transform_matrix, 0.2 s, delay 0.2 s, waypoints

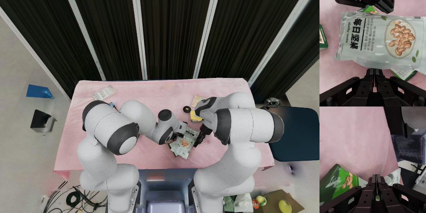R 262 -193 59, -52 42 -74, -71 27 65, 1. L 324 -72 75, 10 -25 -96, -93 32 -18, 1. Camera -148 16 1190, 52 2 -85, 3 -100 -1
right matrix: -0.473 -0.712 -0.519 0.262 -0.866 0.267 0.423 -0.193 -0.163 0.650 -0.742 0.059; gripper: 0.001
left matrix: -0.356 -0.929 0.102 0.324 -0.912 0.322 -0.255 -0.072 0.204 -0.184 -0.962 0.075; gripper: 0.001

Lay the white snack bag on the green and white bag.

right matrix: -0.469 -0.724 -0.506 0.268 -0.863 0.253 0.438 -0.186 -0.189 0.642 -0.743 0.057; gripper: 0.000
left matrix: -0.358 -0.929 0.090 0.310 -0.911 0.327 -0.251 -0.068 0.204 -0.172 -0.964 0.062; gripper: 0.000
